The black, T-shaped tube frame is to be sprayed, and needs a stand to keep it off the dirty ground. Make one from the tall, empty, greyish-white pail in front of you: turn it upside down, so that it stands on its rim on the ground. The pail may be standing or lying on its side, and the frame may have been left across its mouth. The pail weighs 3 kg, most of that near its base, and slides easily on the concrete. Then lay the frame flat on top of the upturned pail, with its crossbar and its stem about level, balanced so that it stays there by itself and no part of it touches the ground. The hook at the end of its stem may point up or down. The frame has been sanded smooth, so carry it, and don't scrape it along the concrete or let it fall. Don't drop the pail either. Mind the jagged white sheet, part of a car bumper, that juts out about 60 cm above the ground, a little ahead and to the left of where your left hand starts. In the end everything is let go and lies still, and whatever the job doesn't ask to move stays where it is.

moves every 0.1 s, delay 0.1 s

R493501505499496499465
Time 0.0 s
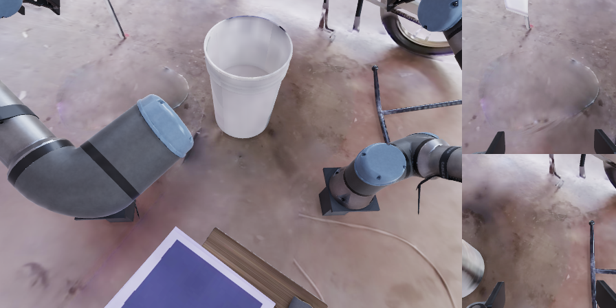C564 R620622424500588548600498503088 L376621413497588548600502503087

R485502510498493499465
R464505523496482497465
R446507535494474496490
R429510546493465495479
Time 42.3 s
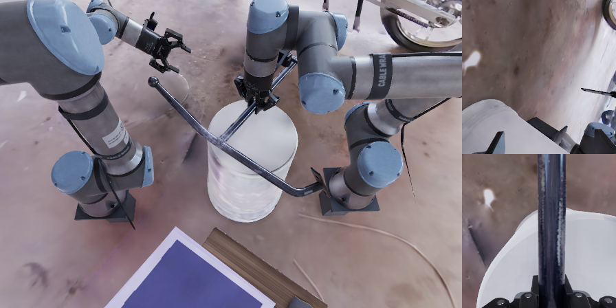C564 R519664368500600500579500438024 L463682430583556490556422528087

R500507499
R500504500
hold
hold
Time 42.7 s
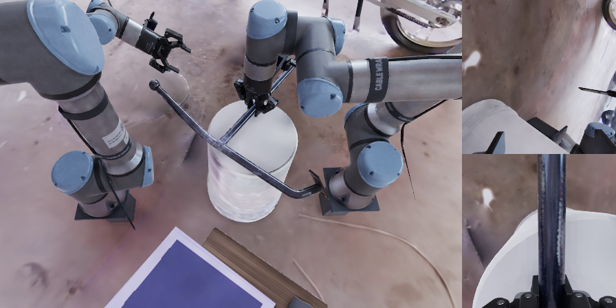C564 R519667368500600500579500438024 L463682430583556490556422528087

hold
R500500500500500500514
R500500500500500500506
R500500500500500500520
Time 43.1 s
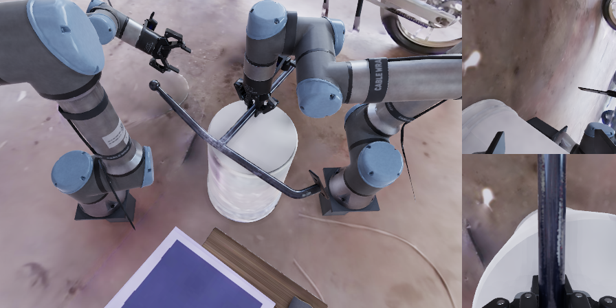C564 R519667368500600500579500438024 L463682430583556490556422528087

R500500500500500500520
R501495500500500500531
R501490500500500500526
R501475500500500500527
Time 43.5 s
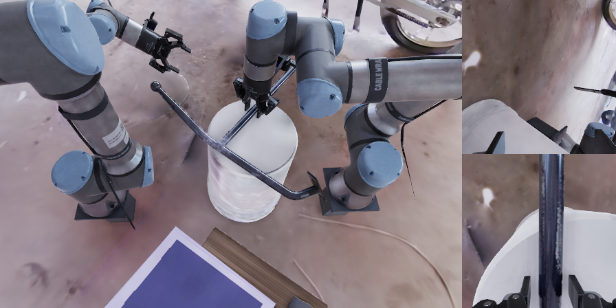C564 R519667368500600500579500438042 L463682430583556490556422528087

R500461500500500500524
R500445500500500500524
R500433500500500500521
R501427500500500500522
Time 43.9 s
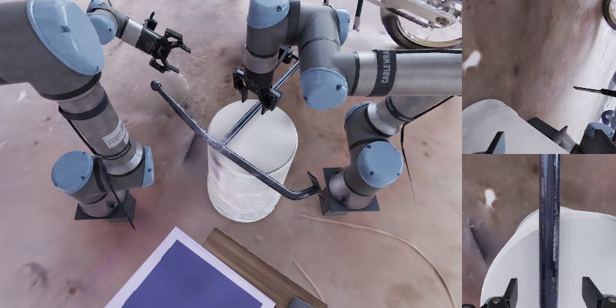C564 R519661368500600500579500438066 L463682430583556490556422528087

R501424500500500500520
R501435500500500500511
R501446500500500500509
R501464500
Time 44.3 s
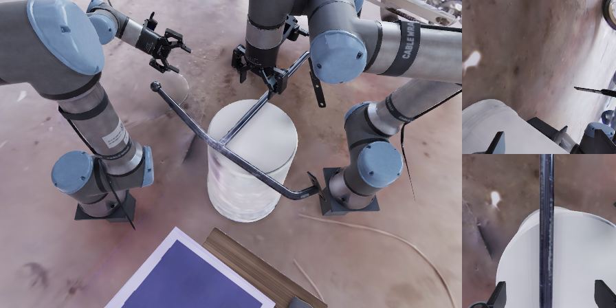C564 R518643368500600500579500438086 L463682430583556490556422528087

R501478500
R501488500
R501494500
R500498500
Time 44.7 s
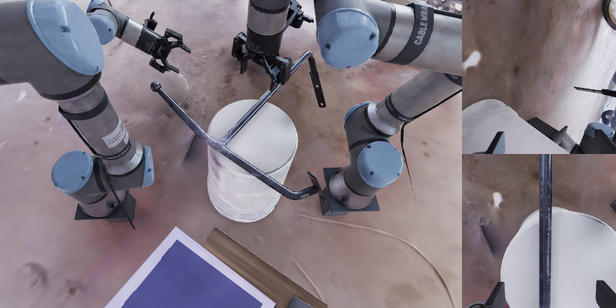C564 R519635368500600500579500438088 L463682430583556490556422528087

hold
hold
R500503500
R500503500
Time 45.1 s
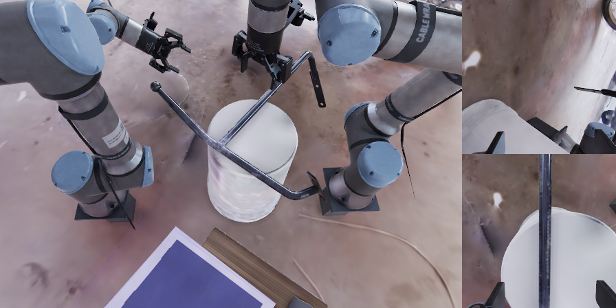C564 R519634368500600500579500438088 L463682430583556490556422528087

R500503500
R500503500
R500503500
R500502500
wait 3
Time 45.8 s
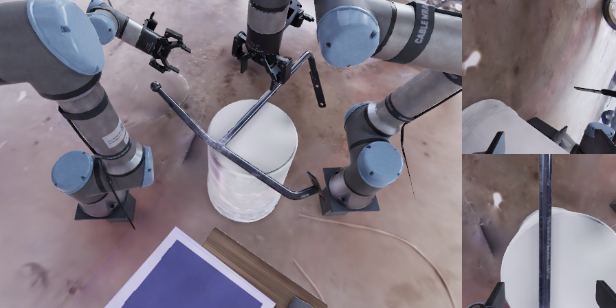C564 R519634368500600500579500438088 L463682430583556490556422528087

hold
hold
hold
hold
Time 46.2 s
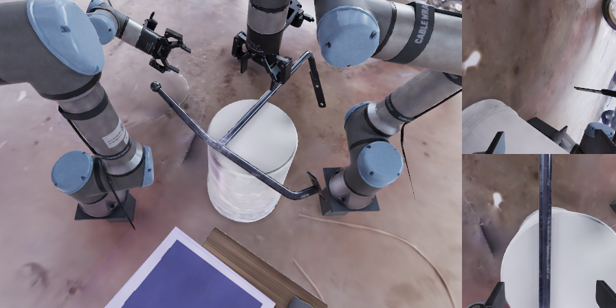C564 R519634368500600500579500438088 L463682430583556490556422528087

hold
hold
hold
hold
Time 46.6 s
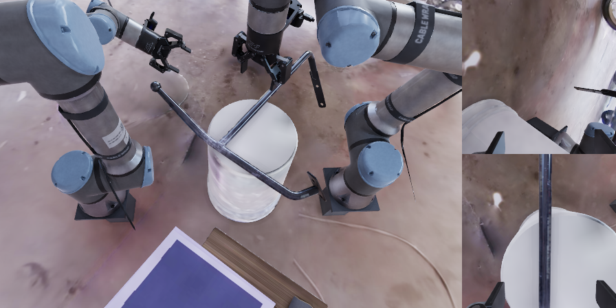C564 R519634368500600500579500438088 L463682430583556490556422528087

hold
hold
hold
hold
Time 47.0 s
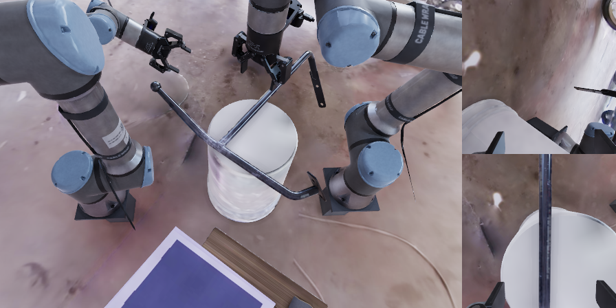C564 R519634368500600500579500438088 L463682430583556490556422528087

done
